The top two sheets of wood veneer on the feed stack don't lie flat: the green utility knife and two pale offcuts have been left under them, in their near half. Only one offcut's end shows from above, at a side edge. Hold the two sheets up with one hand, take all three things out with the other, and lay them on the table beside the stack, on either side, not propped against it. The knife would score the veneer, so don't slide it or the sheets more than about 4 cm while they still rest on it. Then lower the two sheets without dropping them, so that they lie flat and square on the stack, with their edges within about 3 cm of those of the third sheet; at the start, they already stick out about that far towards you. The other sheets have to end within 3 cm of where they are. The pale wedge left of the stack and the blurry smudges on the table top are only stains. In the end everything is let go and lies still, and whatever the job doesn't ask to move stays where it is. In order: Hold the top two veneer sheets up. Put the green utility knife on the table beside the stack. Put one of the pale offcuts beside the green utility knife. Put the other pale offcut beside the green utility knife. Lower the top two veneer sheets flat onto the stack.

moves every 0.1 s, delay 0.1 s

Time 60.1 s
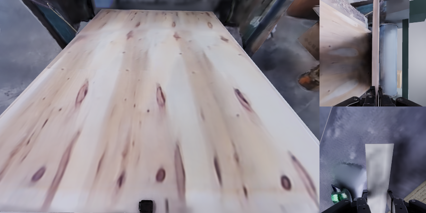C571 R623703270476588540413500450036 L494575233500538593500407538006

R499522500
R499523500
R499519500
R499517500
R499515500
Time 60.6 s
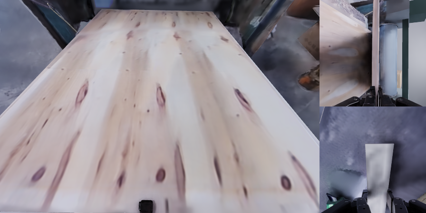C571 R623709270476588540413500451036 L494575233500538593500407538006

R499513500
R499511500
R499509500500500500515
R499506499500500500515
R499504499500500500515
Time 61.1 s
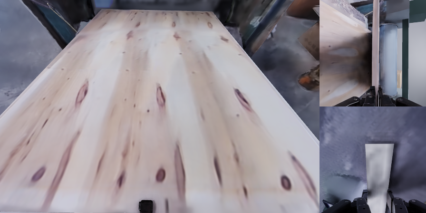C571 R623712270477588540413499451036 L494575233500538593500407538006

R499502499500499500515
R499493500500499500513
R499485500
R499468500
R500452501
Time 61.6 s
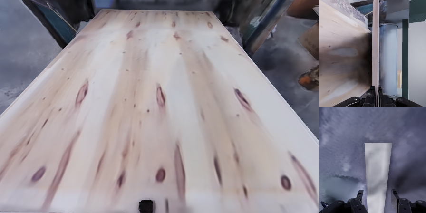C571 R622711270476588540413499450050 L494575233500538593500407538006

R505437501501500499537
R510426500501500499537
R518418500501500499537
R525414499500500500537
R521432499500500500525
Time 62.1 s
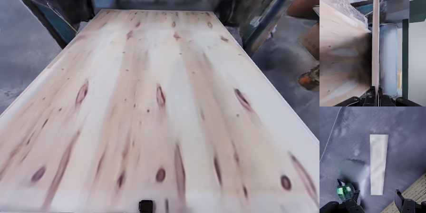C571 R625691270477588541413500451077 L494575233500538593500407538006

R524435499500500500511
R526437499
R521451499
R515465500
R508478500
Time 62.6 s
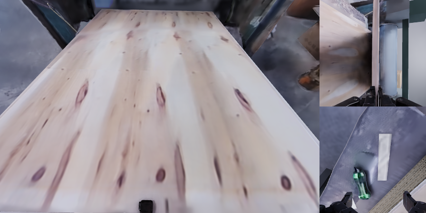C571 R633673270476588540413499451087 L494575233500538593500407538006

R504488500
R502493500
R501496500
R500497500
hold
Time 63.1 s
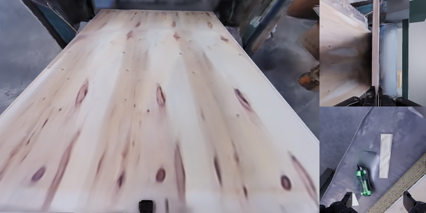C571 R634670270476588541413499451087 L494575233500538593500407538006

hold
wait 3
L501503499
L503512496
L506526492
L509543486501499501493
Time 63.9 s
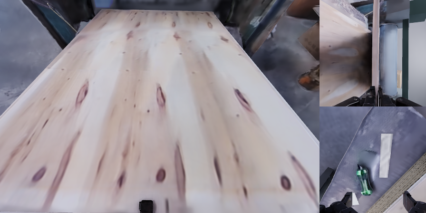C571 R634670270477588541413500451087 L495576232500538593500407538007

L510559480502498501493
L510572476503498501493
L508582472505498501493
L505588470506498501493
L500590470508499501493
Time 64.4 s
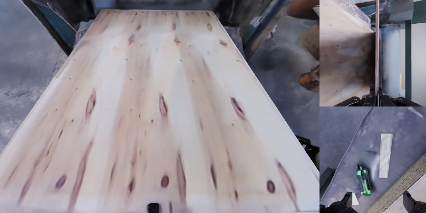C571 R634670270477588541413500451087 L498596226498535594500406535007

L495588471509499501493
L490583473510500500493
L487576476510501500493
L485567480510502499493
L485556484510503499493
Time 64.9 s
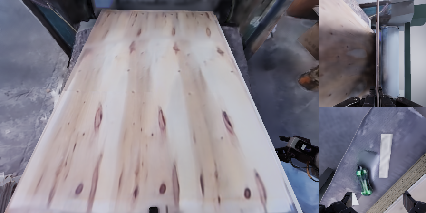C571 R634670270477588541413500451087 L496622217497527596500404527007

L486545488508503499493
L489532491507502499493
L493520495504502500493
L496512497
L498506498
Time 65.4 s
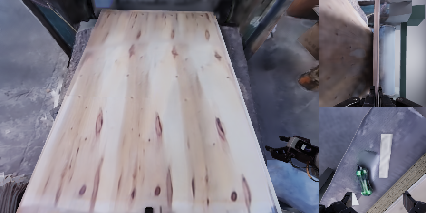C571 R634670270476588541413500451087 L493632214500520598500402520007

L499503499
hold
hold
L503508498
L510527494502499500493
L518555488504499500493
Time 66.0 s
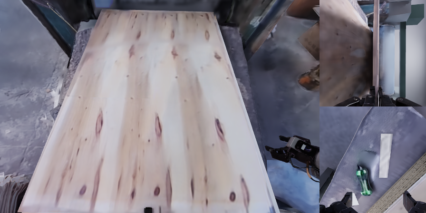C571 R634670270476588541413500451087 L493634214500519598501402519007

L521585483507499500493
L518608480509499500493
L508620482511499500493
L496619486512500500493
L486604492511500499493
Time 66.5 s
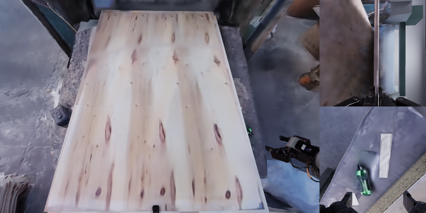C571 R634670270476588541413500451087 L498663209499511599501401511007

L482579496509501499493
L485551499506501499493
L489530500504500500493
L494515500
L496507500
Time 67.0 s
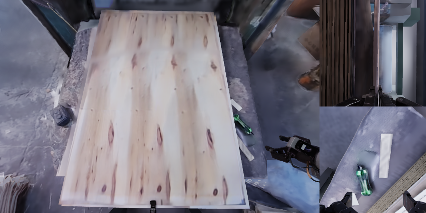C571 R634670270476588541413500451087 L495682207500503600500400503007

L498504500
L499502500
hold
hold
hold
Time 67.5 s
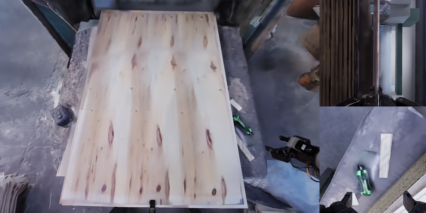C571 R634670270476588541413500451087 L494683207500502600500400502007

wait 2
L500504500
L500508500
L500512500501500500493
L499514501
L499515501
L499515501502500500493
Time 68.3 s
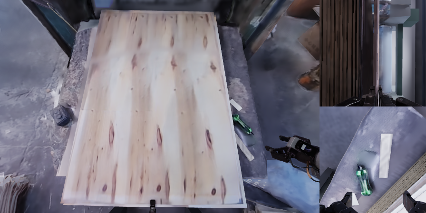C571 R634670270476588541413500451087 L494685207500502600500400502007

L499513501
L499512500
L500510500
L500508500
L500506500501501500518
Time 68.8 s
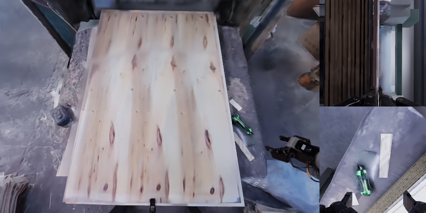C571 R634670270476588541413500451087 L494689207500501600500400501007

L500504500501501500518
L500503500500501500518
L500503500500501500518
L500502497500500500511
L500501494
